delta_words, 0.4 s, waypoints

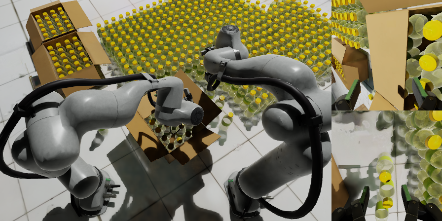R 259 914 689, 0 100 1, 87 0 49, 62. L -37 907 541, -43 68 59, 40 73 -55, 91. Camera 1144, -1 88 48, 100 1 0

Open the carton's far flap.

R open 1 L left 12 down 21 away 17
